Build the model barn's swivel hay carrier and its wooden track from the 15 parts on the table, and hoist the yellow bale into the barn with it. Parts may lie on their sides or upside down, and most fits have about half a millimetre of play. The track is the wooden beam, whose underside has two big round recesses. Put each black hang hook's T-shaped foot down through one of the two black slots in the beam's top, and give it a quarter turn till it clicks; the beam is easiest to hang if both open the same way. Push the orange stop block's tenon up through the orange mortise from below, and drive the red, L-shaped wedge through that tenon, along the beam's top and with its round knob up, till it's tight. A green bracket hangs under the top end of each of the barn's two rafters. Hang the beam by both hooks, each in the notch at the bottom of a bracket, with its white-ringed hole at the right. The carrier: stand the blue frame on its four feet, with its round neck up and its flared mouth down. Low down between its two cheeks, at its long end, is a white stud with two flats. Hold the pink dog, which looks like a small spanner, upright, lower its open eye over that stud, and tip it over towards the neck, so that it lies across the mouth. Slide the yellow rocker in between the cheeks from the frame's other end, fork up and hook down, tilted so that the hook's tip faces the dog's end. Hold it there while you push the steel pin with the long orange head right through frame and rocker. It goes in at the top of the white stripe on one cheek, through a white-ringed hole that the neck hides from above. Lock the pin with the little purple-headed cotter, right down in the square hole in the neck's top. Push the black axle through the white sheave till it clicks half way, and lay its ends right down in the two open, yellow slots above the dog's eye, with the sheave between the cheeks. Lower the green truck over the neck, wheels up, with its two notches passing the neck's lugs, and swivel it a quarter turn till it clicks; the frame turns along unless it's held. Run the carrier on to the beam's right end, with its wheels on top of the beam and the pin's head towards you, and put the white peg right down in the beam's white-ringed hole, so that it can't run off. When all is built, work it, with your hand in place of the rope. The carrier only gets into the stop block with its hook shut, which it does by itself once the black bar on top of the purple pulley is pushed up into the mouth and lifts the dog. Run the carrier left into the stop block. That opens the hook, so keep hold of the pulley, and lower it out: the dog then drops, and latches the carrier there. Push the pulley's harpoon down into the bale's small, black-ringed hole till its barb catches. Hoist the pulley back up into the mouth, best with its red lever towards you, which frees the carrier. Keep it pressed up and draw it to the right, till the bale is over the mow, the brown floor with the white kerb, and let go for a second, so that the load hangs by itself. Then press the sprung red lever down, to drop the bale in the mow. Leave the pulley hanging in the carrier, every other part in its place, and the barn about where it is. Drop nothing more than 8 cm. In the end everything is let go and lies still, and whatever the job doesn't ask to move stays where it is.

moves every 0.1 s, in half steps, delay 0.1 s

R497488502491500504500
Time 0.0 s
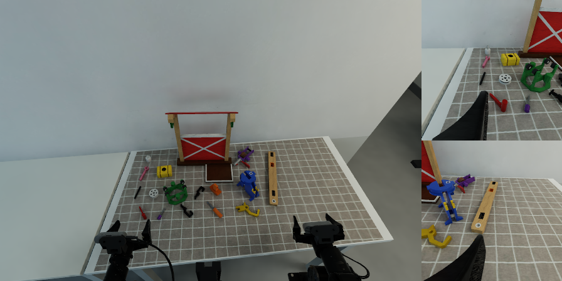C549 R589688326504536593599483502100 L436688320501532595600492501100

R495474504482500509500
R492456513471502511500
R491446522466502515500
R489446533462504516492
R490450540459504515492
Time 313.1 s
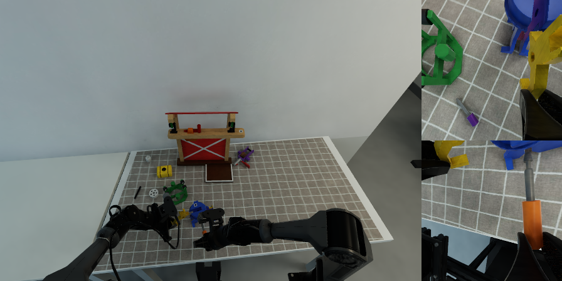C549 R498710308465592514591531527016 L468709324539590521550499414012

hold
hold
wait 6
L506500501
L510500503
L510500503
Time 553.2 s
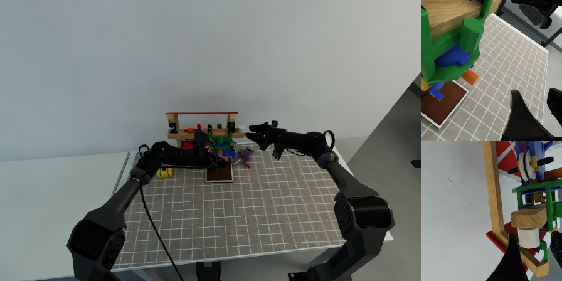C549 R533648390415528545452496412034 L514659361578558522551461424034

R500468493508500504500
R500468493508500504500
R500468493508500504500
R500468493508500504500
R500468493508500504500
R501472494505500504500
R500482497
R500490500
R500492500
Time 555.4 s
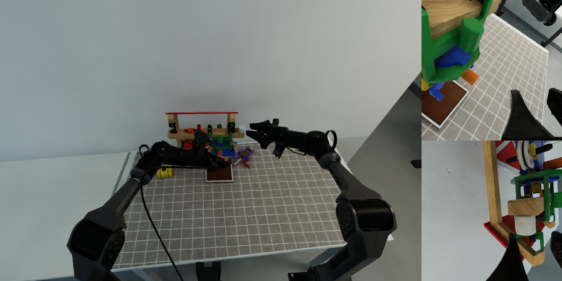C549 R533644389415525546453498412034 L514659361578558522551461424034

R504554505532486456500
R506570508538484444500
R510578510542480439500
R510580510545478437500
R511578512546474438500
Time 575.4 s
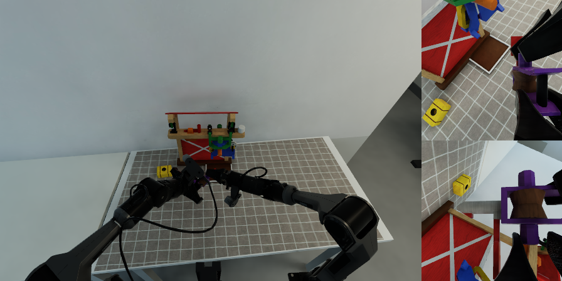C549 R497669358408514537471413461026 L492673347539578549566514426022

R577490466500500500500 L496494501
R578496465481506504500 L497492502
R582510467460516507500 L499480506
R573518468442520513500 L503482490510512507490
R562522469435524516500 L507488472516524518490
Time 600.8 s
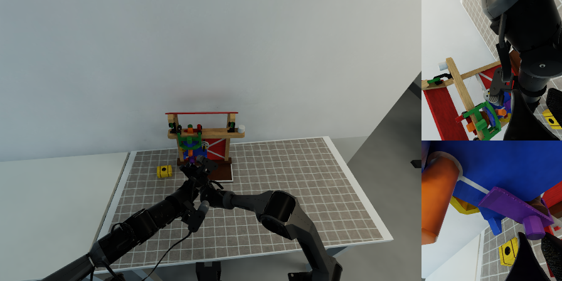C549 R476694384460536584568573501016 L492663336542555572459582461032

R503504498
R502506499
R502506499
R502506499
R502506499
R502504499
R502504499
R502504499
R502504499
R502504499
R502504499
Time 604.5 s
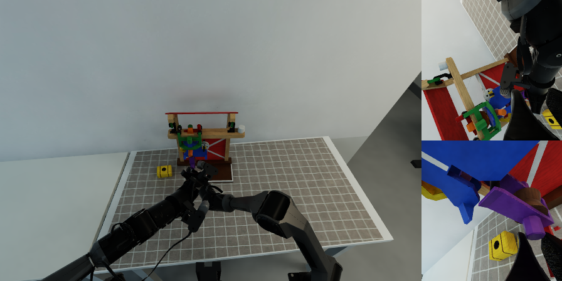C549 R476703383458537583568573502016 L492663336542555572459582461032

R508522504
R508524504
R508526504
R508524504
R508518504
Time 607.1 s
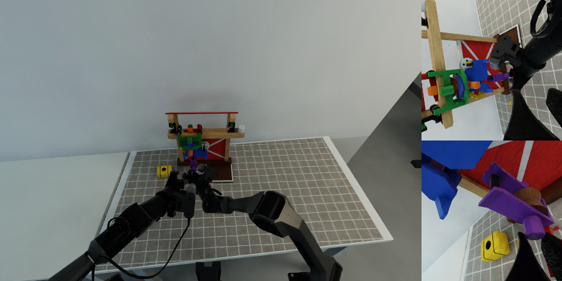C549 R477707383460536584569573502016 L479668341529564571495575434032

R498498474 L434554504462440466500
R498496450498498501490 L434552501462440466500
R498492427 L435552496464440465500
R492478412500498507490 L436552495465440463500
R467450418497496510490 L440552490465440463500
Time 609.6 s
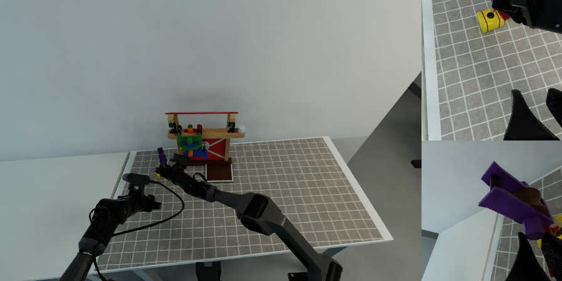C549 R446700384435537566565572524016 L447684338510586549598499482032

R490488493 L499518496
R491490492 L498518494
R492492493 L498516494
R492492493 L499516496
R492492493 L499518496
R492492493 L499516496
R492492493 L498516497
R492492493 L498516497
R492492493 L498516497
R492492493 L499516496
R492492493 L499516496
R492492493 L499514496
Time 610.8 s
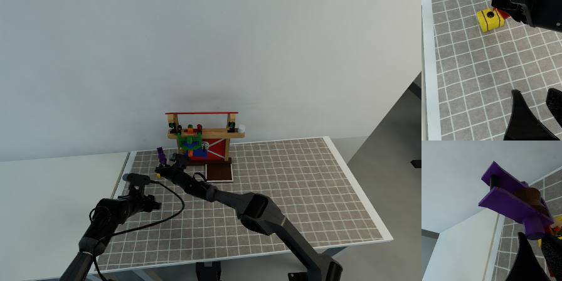C549 R445699384435537566565572524016 L447685338510587549598499482032

R492492493 L499514496
R492492493 L499514496
R494492495 L499514496
R495494496 L499514496
R498496497 L499514496
R498496497 L499514496
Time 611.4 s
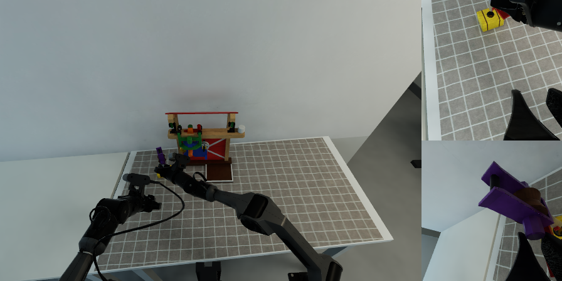C549 R445699384434537565564572525016 L447685338510587549598499482032

R498498497 L499512496
R498496497 L500508497
R498498497 L500504497
R498498497
R498498497
R498498497
R498498497
R498496497
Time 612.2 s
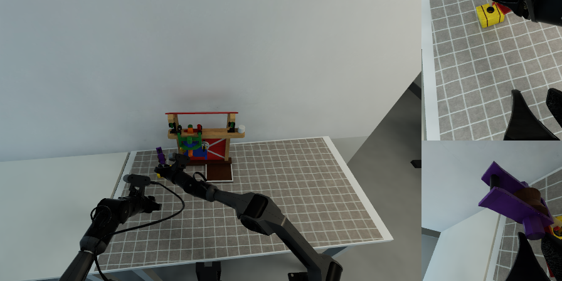C549 R445699384434537565564572525016 L447686337510588547598498483032

R498496497
R498498497
R498498497
R498498497
R498496497
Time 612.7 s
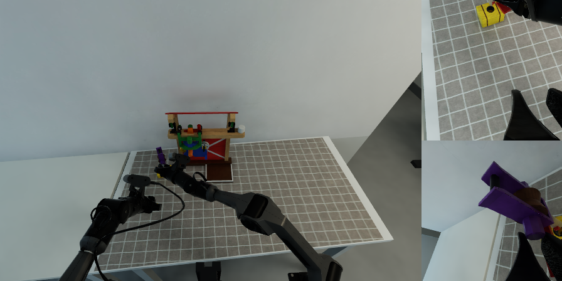C549 R445699384434537565564572525016 L447687337510588547598498483032

R498498497
R498498497
R498498497
R498496497
R494498495
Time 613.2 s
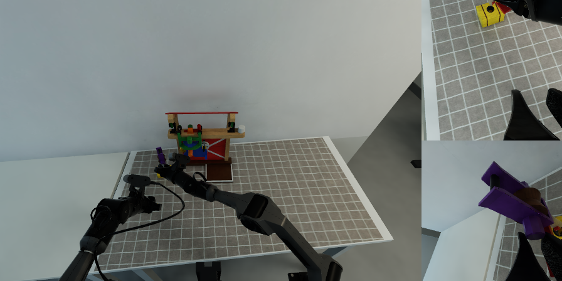C549 R445699384434537565564572525016 L447687337510588547598498483032

R488498491
R488498491
R492502493
R496502495
hold
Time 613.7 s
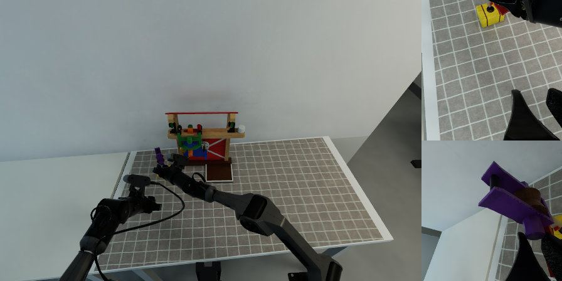C549 R443698383433537565564573525016 L447687337510588547598498483032

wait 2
R500506500
R502512503
R504514502
R505516504500502500490
R508518507
R509520508
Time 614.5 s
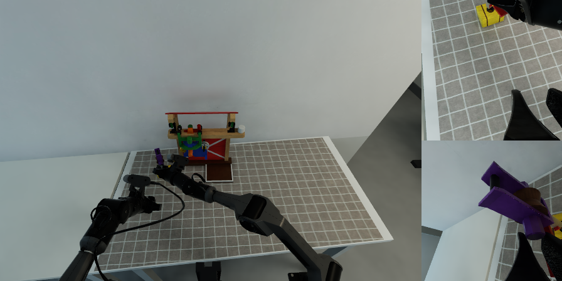C549 R443699383433536564563573525016 L447687337510588547598498483032

R509522508
R509524508
R510524510
R512526509
R510532507
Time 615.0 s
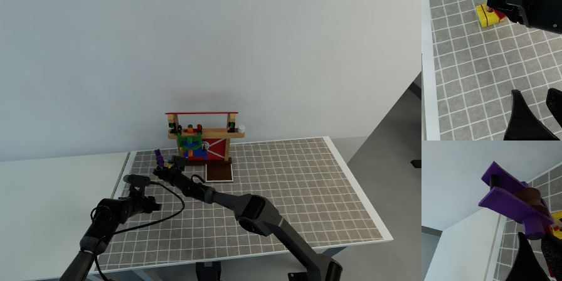C549 R443701383432536564563574525016 L447687337510588547598498483032

R510532507
R509538506
R509542506
R508536504
R508530504
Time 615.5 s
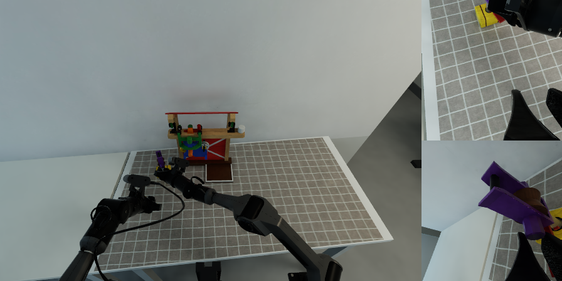C549 R443704383433536565563573525016 L447687337510588547598498483032

R508532504
R508534504
R508538504
R508542504
R508540504
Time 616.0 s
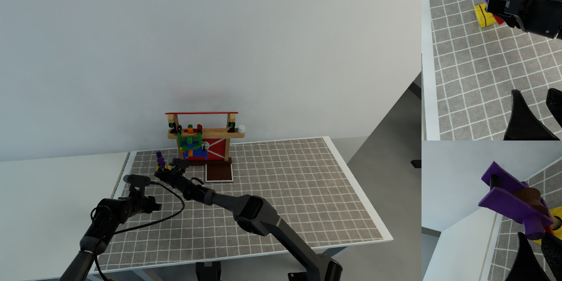C549 R443706383433535565563574525016 L447687337510588547598498483032

R508534504
R508522504
R508512504
R509510506
R509510506
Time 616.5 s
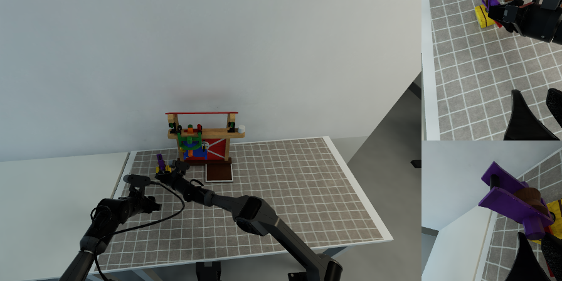C549 R443709383433536565563573525016 L447687337510588547598498483032

R509512506
R509510506
R509510506
R509510506
R509512506
R509510506
R509510506
R509510506
R509510506
R509510506
R509510506
R509512506
R508510504
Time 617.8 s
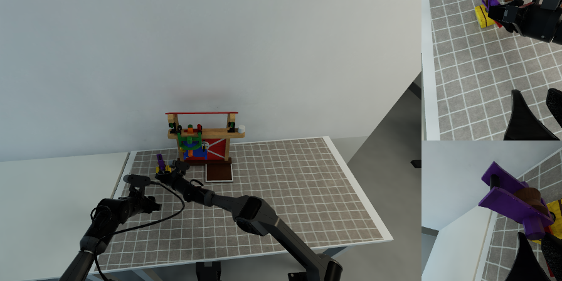C549 R443709383433536565563573525016 L447687337510588547598498483032

R505510504
R504510502
R504510502
R504510502
R504510502
R503510500
R503510500
R503510500
R504510502
R502480499
R500454497
R508430484497504500490
R514410472496508501490
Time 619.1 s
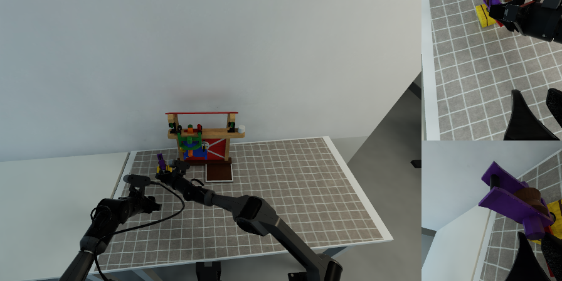C549 R444708383434538565565572524016 L447687337510588547598498483032

R529420451494514502490
R541440438494520502490
R541460445496520501490
R549476449497522500490
R559482452498522501490
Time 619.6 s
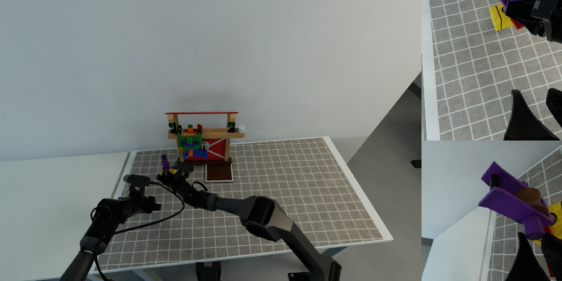C549 R451700374442543570569571513016 L447687337510588547598498483032

R561480455501522502490
R565478457504522505490
R566476459508520504490
R561476465509516506490
R555476474510514507490
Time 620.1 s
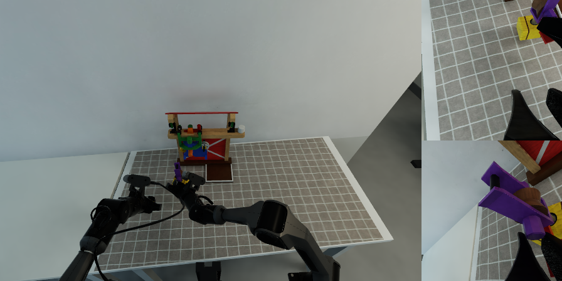C549 R465701364455545577572570502016 L447687337510588547598498483032

R550476483512510509490
R543474488512508509490
R530474493510506507490
R517478503509504506490
R508480511509502506490
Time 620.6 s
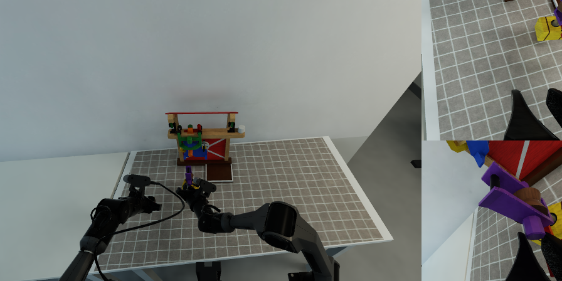C549 R475701362459541582570571500016 L447687337510588547598498483032

R506484515506502505490
R507486517506502505490
R510490520505502504490
R510494520507502502490
R509496518506502501490
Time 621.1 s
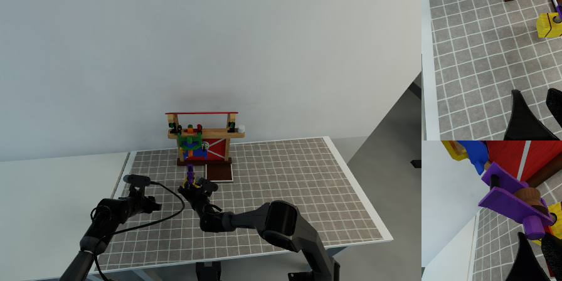C549 R476701363459538583569573500016 L447687337510588547598498483032

R507496512
R504494509
R502494506
R501494504
R501492504
R501492504
R501492504
R501492504
R501492504
R501492502
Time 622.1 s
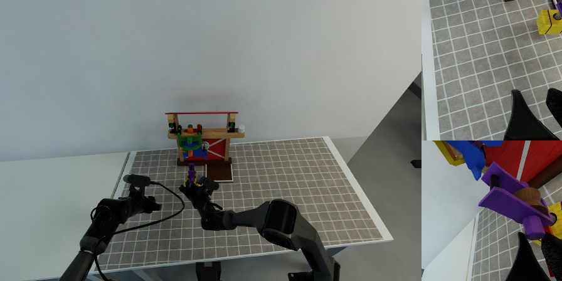C549 R477701365459538583569573501016 L447687337510588547598498483032

R501494502
hold
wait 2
R499500506
R496502511
R493504515
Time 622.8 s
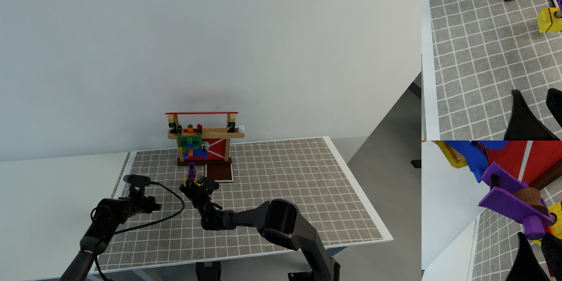C549 R477701366460537584569573501016 L447687337510588547598498483032

R493504518
R491504519
R492504516
R491504514
R489506516
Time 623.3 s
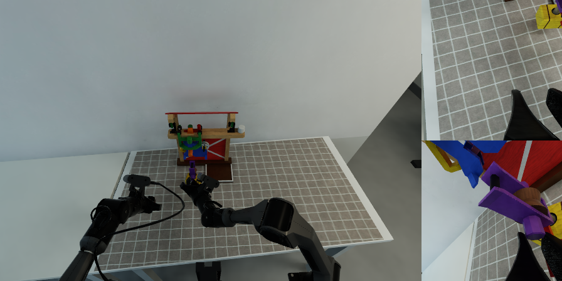C549 R478702369461536585569572501016 L447687337510588547598498483032

R489504516
R489506516498496504490
R491506514
R491508514
R491508514
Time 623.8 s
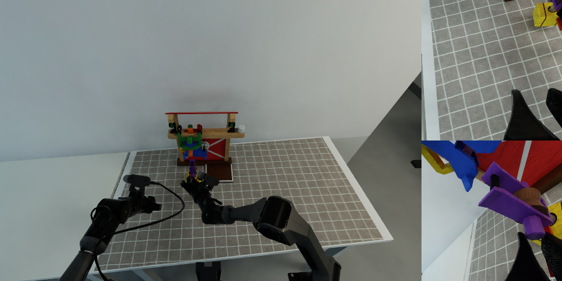C549 R478704372460536584569573502016 L447687337510588547598498483032

R491506514
R491506514
R492504516
R492504516
R492502516
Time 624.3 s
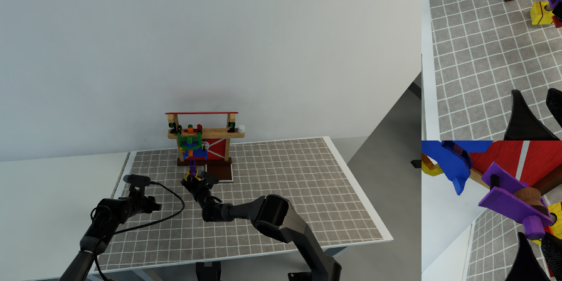C549 R477706375460536584569573502016 L447687337510588547598498483032

R490500517
R490498517500498500490
R491496519
R491496519
R491496519
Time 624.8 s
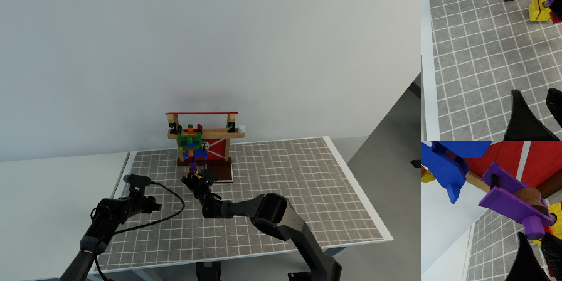C549 R477706379460536584568573502016 L447687337510588547598498483032

R493496518
R492498516
R490498517
R490498517
R491496512
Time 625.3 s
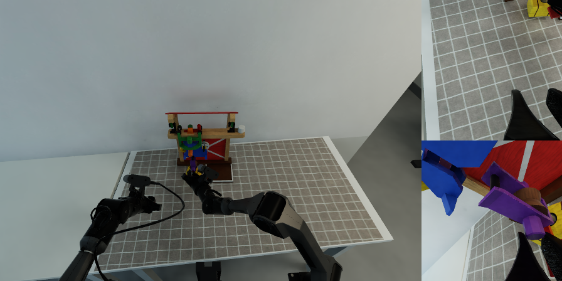C549 R477707382460536584568573501016 L447687337510588547598498483032

R492496506
R492496503
R491496502
R491496502
R491496502
R493496500
R493496500
R493496500
R493496500
R493496500
R494496502
R496496501
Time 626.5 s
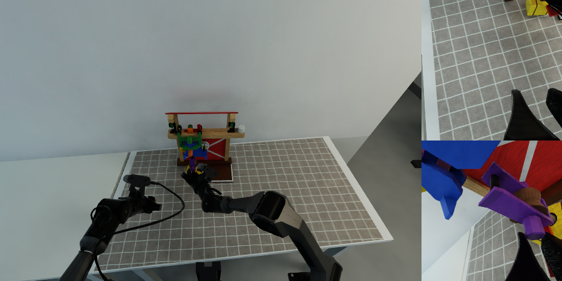C549 R476707383459536584569573502016 L447687337510588547598498483032

hold
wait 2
R500494500
R499488498
R499484498
R500478497
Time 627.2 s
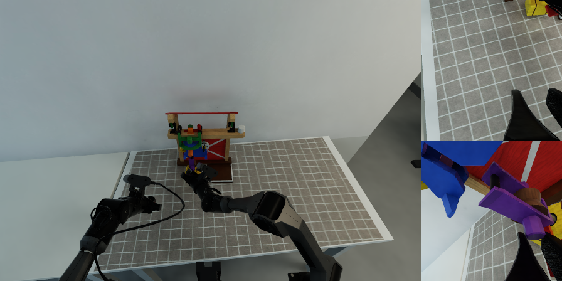C549 R476707383459537583569572503016 L447687337510588547598498483032

R500472497
R502474499
R500474500501504504490
R499474498
R499474498
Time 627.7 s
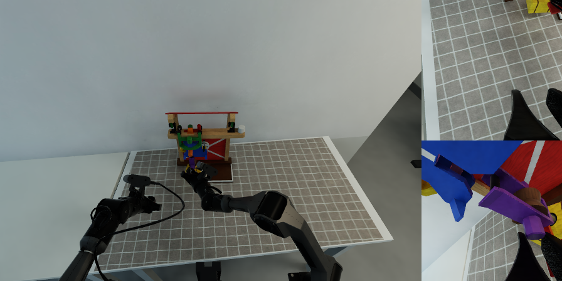C549 R476704383460537584570572502016 L447687337510588547598498483032

R498470497
R496468495
R496472495
R495472494
R495472494
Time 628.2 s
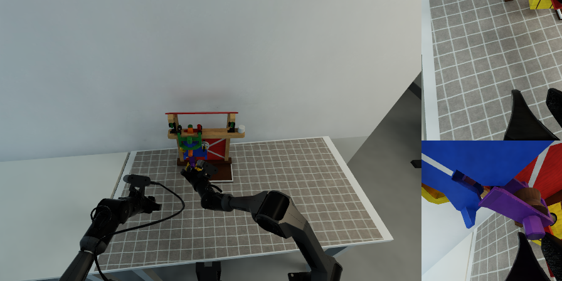C549 R477701384460536584570572502016 L447687337510588547598498483032

R495474494
R496474495
R496472495
R496470495
R496470495
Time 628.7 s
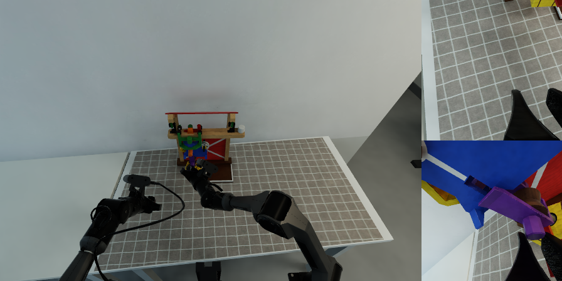C549 R477699384460537584570572502016 L447687337510588547598498483032

R496470495
R495470496
R495470496
R496470495
R495472494
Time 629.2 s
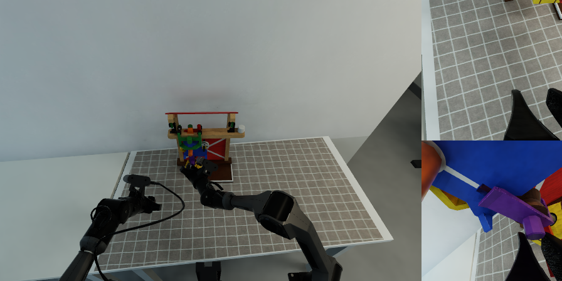C549 R477697384461537584570572501016 L447687337510588547598498483032

R496478495
R494480495
R494482495
R500484497
R508486497
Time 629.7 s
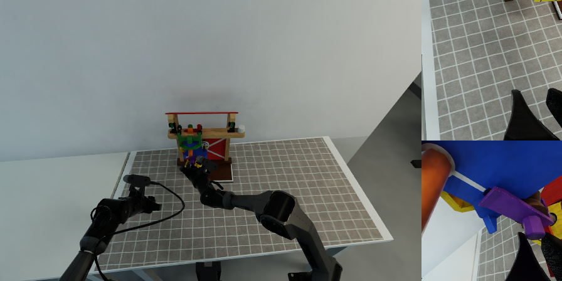C549 R477695384461537584570572501016 L447687337510588547598498483032

R512486499
R514490499
R517492500
R523492501
R523492501
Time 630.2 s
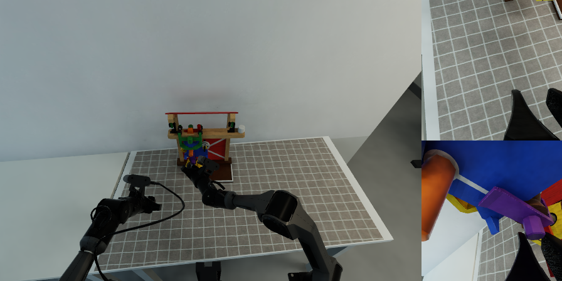C549 R478695383459536584569572502016 L447687337510588547598498483032

R523492501
R522492499
R520492500
R520492500
R522492499
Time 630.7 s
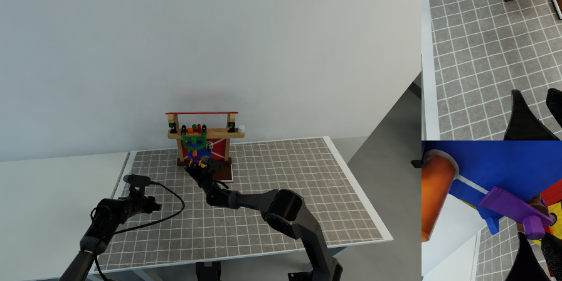C549 R481695384459536584569572502016 L447687337510588547598498483032

R522492499
R523492501
R523492501
R521492502
R520492500
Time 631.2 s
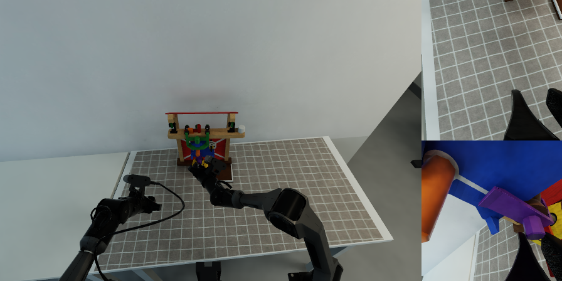C549 R485695384459536584569572502016 L447687337510588547598498483032

R523492501
R523492501
R523492501
R523492501
R523492501
